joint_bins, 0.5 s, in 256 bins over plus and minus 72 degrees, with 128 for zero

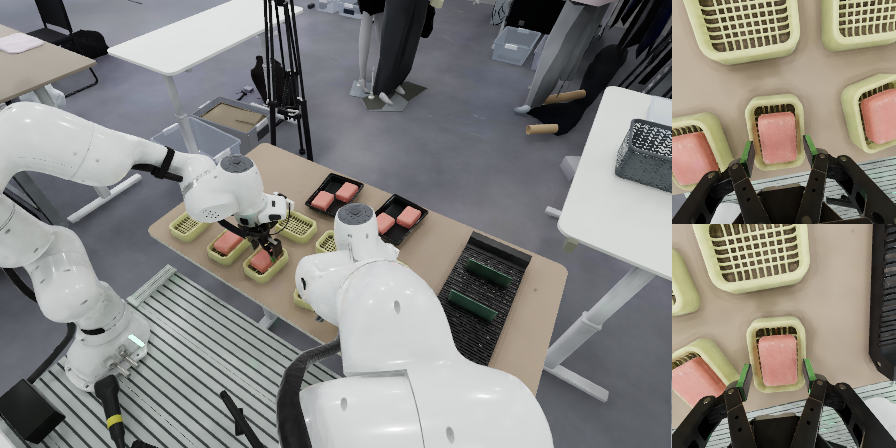R joints 23 -7 13 -143 -3 140 50, 391 -138 60, 10 -2 -100, -17 -99 0, 66. L joints -21 -11 -14 -148 0 140 -29, 375 168 58, 7 -1 -100, -7 -100 0, 66. Camera -68 -365 900, 57 37 -74, 54 -84 0

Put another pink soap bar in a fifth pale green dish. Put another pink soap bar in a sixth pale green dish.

123 151 124 163 120 118 120 202 134 152 132 163 137 118 129 203
